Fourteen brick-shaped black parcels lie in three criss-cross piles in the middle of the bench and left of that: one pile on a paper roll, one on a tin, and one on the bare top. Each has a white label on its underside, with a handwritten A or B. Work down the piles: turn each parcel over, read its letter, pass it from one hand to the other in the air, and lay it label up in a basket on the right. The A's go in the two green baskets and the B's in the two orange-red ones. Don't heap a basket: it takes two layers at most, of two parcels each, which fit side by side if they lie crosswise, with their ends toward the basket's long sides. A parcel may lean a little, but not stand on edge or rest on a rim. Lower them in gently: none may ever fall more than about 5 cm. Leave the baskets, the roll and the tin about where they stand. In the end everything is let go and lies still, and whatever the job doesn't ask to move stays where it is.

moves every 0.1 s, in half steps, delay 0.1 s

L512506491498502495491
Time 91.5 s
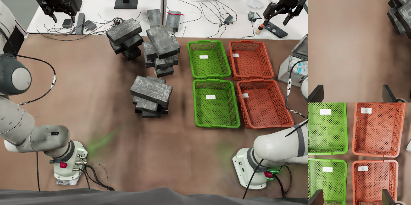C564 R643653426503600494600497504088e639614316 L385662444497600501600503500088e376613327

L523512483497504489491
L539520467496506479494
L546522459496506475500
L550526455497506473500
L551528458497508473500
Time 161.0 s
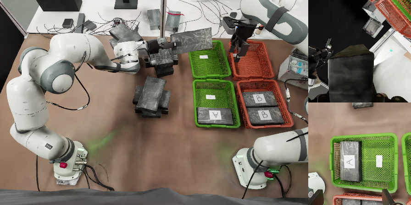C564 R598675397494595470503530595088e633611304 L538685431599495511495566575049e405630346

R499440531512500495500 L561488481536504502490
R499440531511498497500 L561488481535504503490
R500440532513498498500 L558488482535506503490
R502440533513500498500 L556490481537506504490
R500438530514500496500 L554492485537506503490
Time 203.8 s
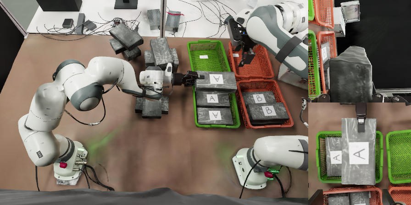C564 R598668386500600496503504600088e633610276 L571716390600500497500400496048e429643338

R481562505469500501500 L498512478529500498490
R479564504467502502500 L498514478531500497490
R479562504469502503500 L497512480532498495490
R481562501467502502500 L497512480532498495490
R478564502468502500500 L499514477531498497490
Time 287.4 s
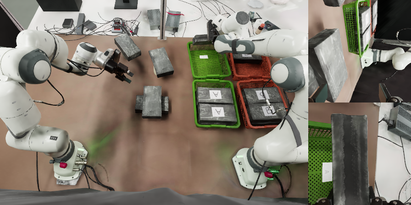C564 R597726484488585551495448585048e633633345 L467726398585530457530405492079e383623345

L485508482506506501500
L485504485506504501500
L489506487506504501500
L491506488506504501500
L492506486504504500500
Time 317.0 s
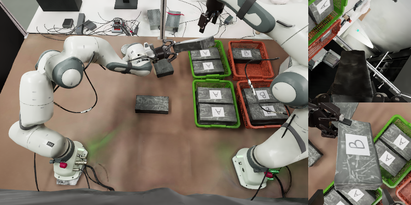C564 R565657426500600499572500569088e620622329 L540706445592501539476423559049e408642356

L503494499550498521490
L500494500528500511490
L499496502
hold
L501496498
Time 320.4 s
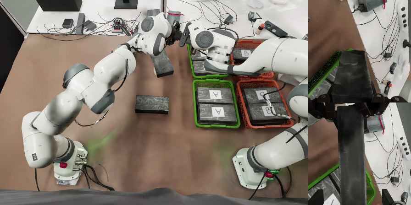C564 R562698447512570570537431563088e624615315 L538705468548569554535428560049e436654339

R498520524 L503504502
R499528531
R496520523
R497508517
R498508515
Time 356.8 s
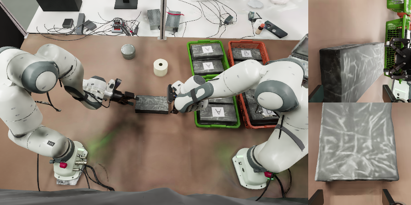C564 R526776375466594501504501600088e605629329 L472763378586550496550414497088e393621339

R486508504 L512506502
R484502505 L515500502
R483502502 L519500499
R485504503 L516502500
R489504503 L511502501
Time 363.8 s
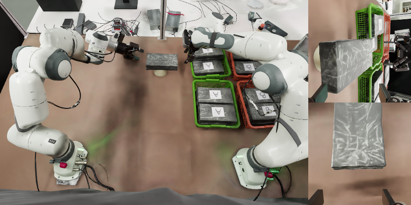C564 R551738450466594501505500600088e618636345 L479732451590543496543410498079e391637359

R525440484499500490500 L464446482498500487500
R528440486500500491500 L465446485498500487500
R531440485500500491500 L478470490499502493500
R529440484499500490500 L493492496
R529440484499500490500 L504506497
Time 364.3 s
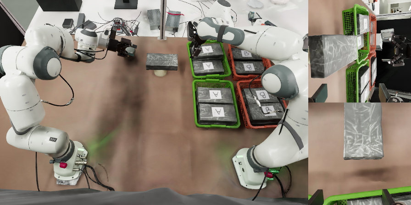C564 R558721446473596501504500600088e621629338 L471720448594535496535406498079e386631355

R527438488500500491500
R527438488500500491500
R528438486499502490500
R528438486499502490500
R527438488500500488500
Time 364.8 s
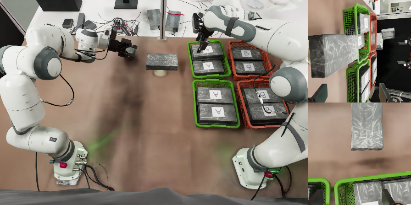C564 R565704442480598500504501600088e623624332 L472721448594535495535406498079e386631355

R528438486500500488500
R527438488499500490500
R529438489500500491500
R529438489500500491500
R528438486500502491500
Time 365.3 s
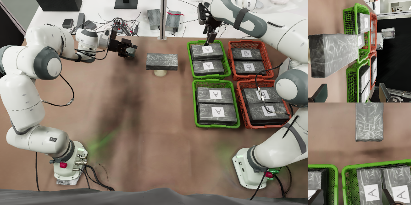C564 R572687439487599500502500600088e624621327 L472721448594535495535406498079e386631355

R528436486499502490500
R529436489499500490500
R529436489499500490500
R526444490500502491500
R523454492499502493500
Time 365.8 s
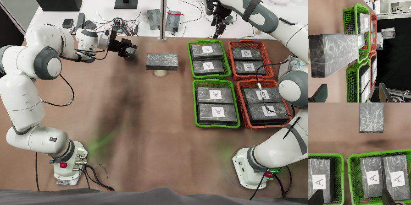C564 R578670435494600499502501600088e625620325 L472721448594535495535406498079e386631355

R517462494501500494500
R510480499
R509484500
R510484499500502496500
R513480498
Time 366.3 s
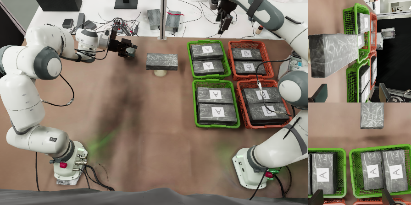C564 R582662433497600500502500600088e625619325 L472721448594535495535406498079e386631355

R508484498
R506490501499500497500
R507488499
R508486502500502496500
R508488502
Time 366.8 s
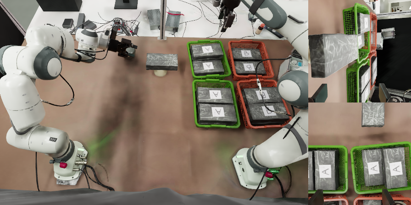C564 R583658432499600499502501600088e625620326 L472721448594535495535406498079e386631355

R503494502
R502498501
hold
hold
hold
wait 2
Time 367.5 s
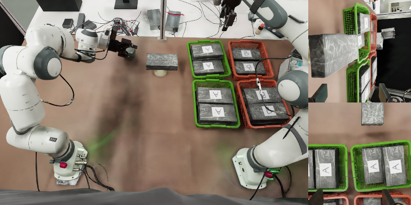C564 R584657432500600500503500600088e625620326 L472721448594535495535406498079e386631355

hold
hold
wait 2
L503512502500498496500
L510524503499498493500
L517544507501498487500
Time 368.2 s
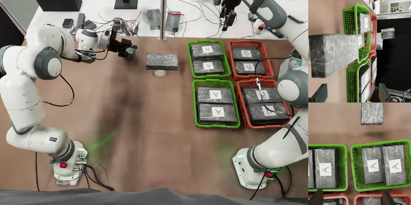C564 R584657432500600500503500600088e625620326 L472722448594534495534406499079e386633356

L522552510501498482500
L524556511499498481500
L522556510501498482500
L524552511501498482500
L524552511501498482500
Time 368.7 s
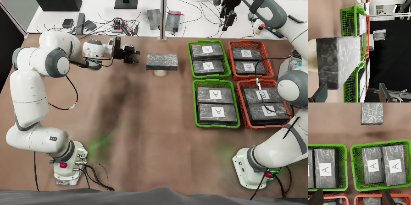C564 R584657432500600500503500600088e625620326 L477737450598520496520402499079e386645366

L525556512501498482500
L527552513501498482500
L538542510501498487500
L546530508500498491500
L536512506
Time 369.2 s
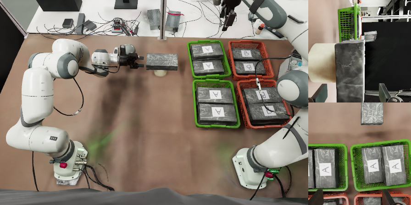C564 R584657432500600500503500600088e625620326 L484750451600506497506400500079e387661374

L532504504
L528500504
L533502502
L522504501
L515502502
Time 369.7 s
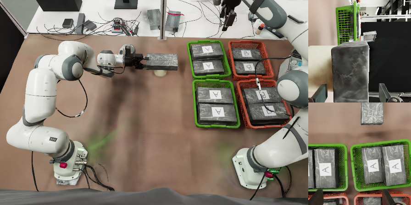C564 R584657432500600500503500600088e625620326 L493751451600505497505400500079e391665375

L511500504
L519500504
L520502502
L518502501
L515500502
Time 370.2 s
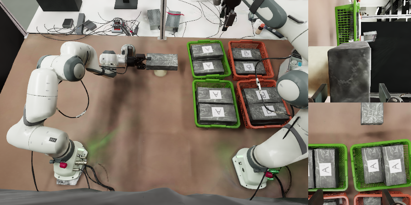C564 R584657432500600500503500600088e625620326 L496751451600505497505400500079e393666375

L512500502e498508503
L508502502498498499460e496506503
L502502501498500499460
L499502502501500498460
L502498501500500500460
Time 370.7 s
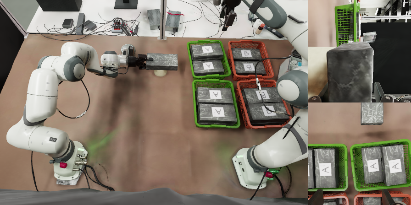C564 R584657432500600500503500600088e625620326 L498752451600504497504400500062e393667375

L502500501500500500460
L500500500500500500460
L500500500502500501460
L500500500502500501460
R500514500 L498486499
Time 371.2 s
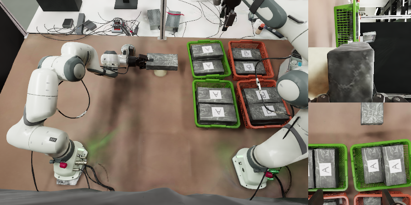C564 R584657432500600500503500600088e625620326 L498752452600504497504400500050e393666375

R500528500 L496472500
R500550500 L500446496496500500490
R501560498 L506432494489498499490
R501538498 L524434486482498499490
R501512498 L537444484475498500490
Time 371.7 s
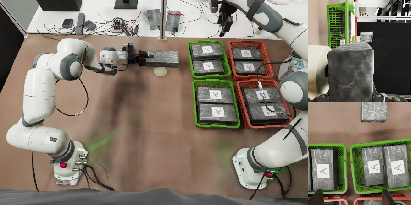C564 R584667433501600499503501600088e626619324 L499741451600504497504400505050e393660373

R502492497 L549452482470500500490
R502496497 L550454484468498500490
L551454487468498500490
L553456486468498500490
L555460487465498501490
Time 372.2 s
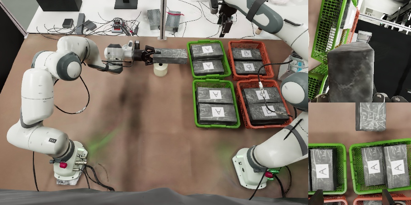C564 R584667432501600500503500600088e626618323 L512729446600504497505406533050e396653369

L556464490463498500490
L555464492463498500490
L553466491463498500490
L552472493463498500490
L552474493462498499490
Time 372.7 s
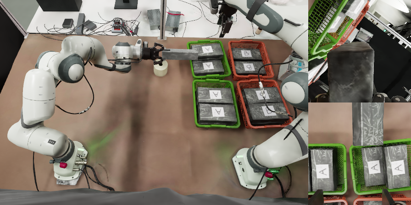C564 R584667432500600500503500600088e626618323 L526721443600504496505423563050e402652366

L551480494462498499490
L549482495463498500490
L549484495464498498490
L547484494464498498490
L544490495462500499490
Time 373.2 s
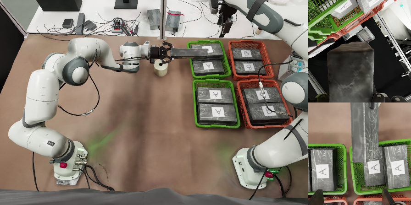C564 R584667432500600500503500600088e626618323 L539716440600503496504449586050e407654365

L541492496463500500490
L540492495463498500490
L539496492465498501490
L525496496479500500490
L521496500480500498490
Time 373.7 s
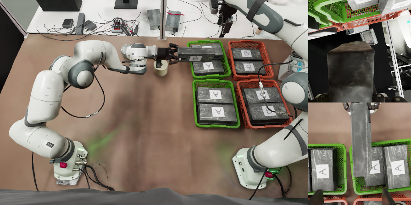C564 R584667432500600500503500600088e626618323 L549715437600502496504479598050e412658364

L516498500476500498490
L522498494478500499490
L515496497488498500490
L511496501487498499490
L509496500478498499490
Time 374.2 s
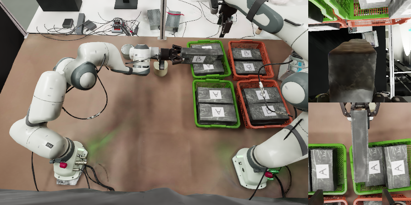C564 R584667432500600500503500600088e626618323 L554716436600502497503496600049e414661364

L514498496476500498490
L510498499487500499490
L509496500479500500490
L509496500468498500490
L510496499444500501490
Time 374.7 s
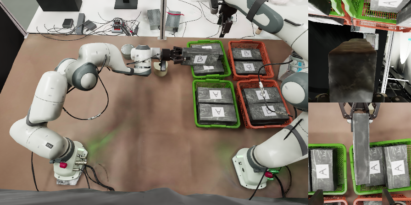C564 R584667432500600500503500600088e626618323 L556716436600501497503517598049e415662364

L506498501427500500490
L500496504412500501490
L498496503400500503490
L500496500395500503490
L501496498395500503490
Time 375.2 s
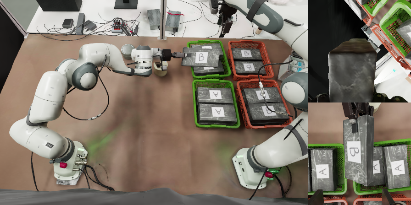C564 R584667432500600500503500600088e626618323 L557716436600501497501582557049e415662364

L498496499413500504490
L497496501430500502490
L498494499463500500490e489502508
L501496498491500500490
hold
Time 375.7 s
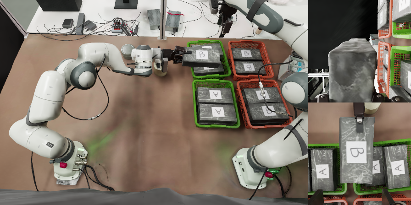C564 R584667432500600500503500600088e626618323 L557715435600501497499600500049e414662365

hold
L500496500
L499496502
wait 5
L503500502494496499490
L508502502488494498490
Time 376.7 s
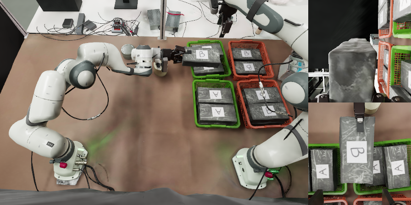C564 R584667432500600500503500600088e626618322 L557715436600500497500600499049e413663365

R500512500504494500500 L513504505475486495490
R502522501512490500500 L517504507469482494490
R506540501522486501500 L517504510467480493490
R507548499528482500500 L517504507467482493490
R510554499530482500500 L515506511467482493490
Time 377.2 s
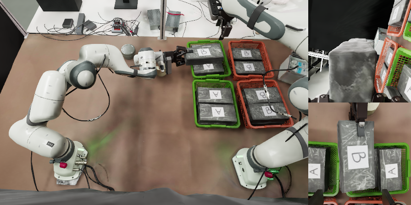C564 R584672433499599510494490599088e628615315 L560716437599496510507596474049e414664365

R508554502530482500500 L517506510467482493490
R510552503529482502500 L517504510466480495490
R508554502529480502500 L517506510466480495490
R506552501530480500500 L518504508468482496490
R508550502531482501500 L517506510469482494490
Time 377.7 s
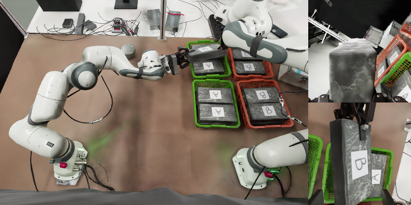C564 R586685433494593535477465591088e633610300 L564717439596496528519583448049e417667365

R508550502530482500500 L517508510467482493490
R510550503529480502500 L518506508467482493490
R502552513524484502500 L518506508468482496490
R500554521518488501500 L518506508468482496490
R497534517509494500500 L514504503480488498490
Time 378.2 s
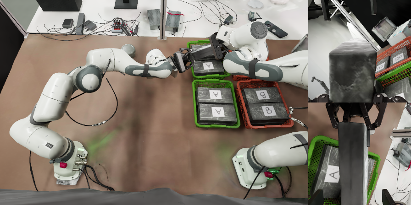C564 R587699434485582555464444575088e635609296 L568718442590501543533562429049e421671363

R496524523 L506504501496496500490
R495520520 L497504501
R492528523
R495520518 L503500495
R497510514 L504498493e497508505
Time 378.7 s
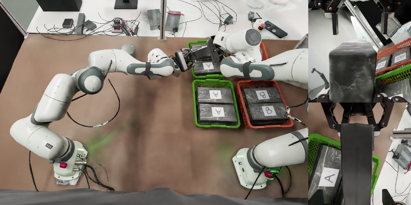C564 R586706439484581557463442573088e633611303 L569719442589502546536558427049e423673362

R496508511 Le494508506
R495514513 L498502503
R497514514
R497510514 L506500494
R495510513
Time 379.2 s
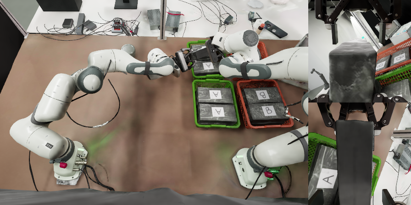C564 R586709441484581557463442573088e632611307 L570719441589502546536558427049e422674363

R495510513 L495502504
R497506510500500500460
R499502506500500500460 L502498497
R498500503500500500460
R499500502500500500460
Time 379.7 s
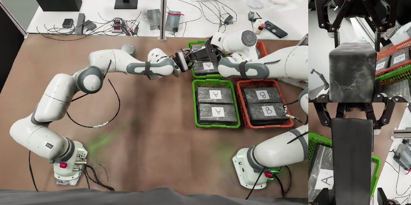C564 R585711442484581557464442573071e632612309 L569719442589502546536558427049e422674363

R499500502500500500460
R499500502500500500460
R499502502500500500460
R499502502500500500460
R499502502500500500460 L500498500500500500530
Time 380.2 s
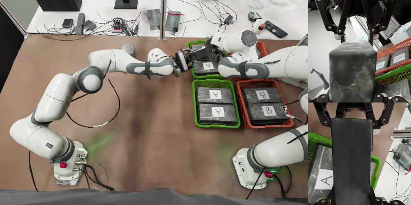C564 R585711443484581557464442573049e632612309 L569719442589503546536558427049e422674363

L500498500500500500530
L488498493500500500530
L474504485499500502523
R500494500 L450502479499498502514
L438498472500500500506
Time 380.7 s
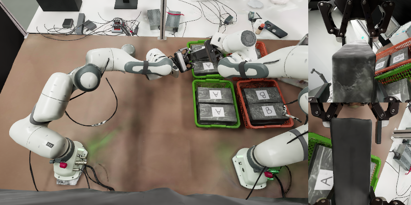C564 R585711443484581557464442573049e632612310 L566719440589503546536558427077e418670365

R515498506 L430492474e423444523
R527500513 L428490481
R547502526 L429484492
R553506537500502500490 L432480494
R555510545500504500490 L436476496
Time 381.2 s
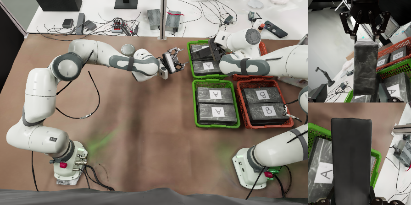C564 R592711446485581557464442573049e632613311 L549715436589502546536559427080e401657369

R552510547500506500490 L435476498
R550510546500506500490 L460490498
R552510547498506499490 L486500497
R555512545498506499490 L505508498
R552510545498506499490 L502508501
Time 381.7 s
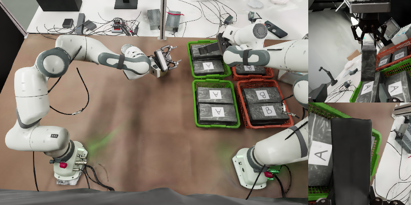C564 R607714457489581557468443575049e633615318 L540710436589502546536559427080e392649368

R554510542500506500490 L497508505
R554510542500506500490 L496508503
R558510539500506500490 L499506502
R555510537497508501490
R556510536497508501490
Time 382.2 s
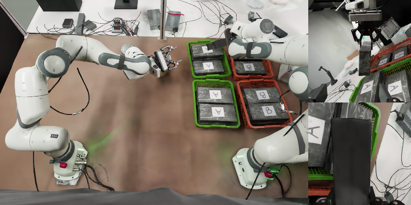C564 R622716468493582557473443578049e636619326 L540711436589502546536558427080e393650368

R557508537498508499490
R561512534500510500490
R560512531498510499490
R561510530498510499490
R563508526498510499490
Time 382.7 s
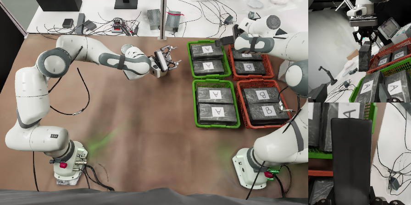C564 R638719476498582557480444581049e638623333 L540711436589502546536558427080e393650368

R565510523498512499490
R566514521498514499490
R565512518498514499490
R566512517498514499490
R541506509498508499490
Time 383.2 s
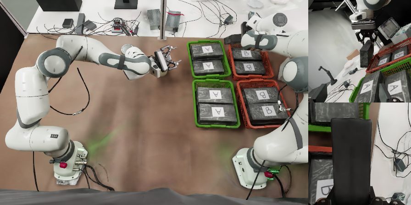C564 R656722481506583555490446583049e641626338 L540711436589502546536558427080e393650368

R533506507498508499490
R532508504499510502490
R544510507498510499490
R527506506
R513504505500506500490
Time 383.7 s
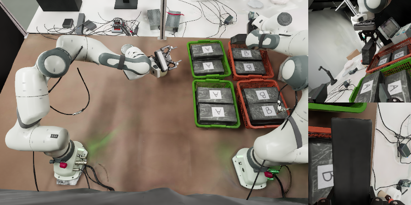C564 R667724482511584553496447585049e643629340 L540711436589502546536558427080e393650368

R517504503499508502490
R524506502498506499490
R519504504498504499490
R512504502
R512504502500504500490
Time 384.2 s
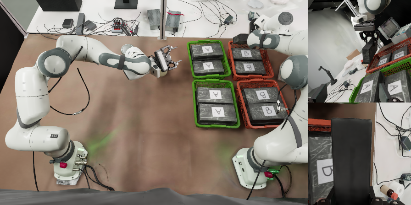C564 R671725482513584552500447585049e643630342 L540711436589502546536558427080e393650368

R514504503500506500490
R514504503
R505504503
hold
hold
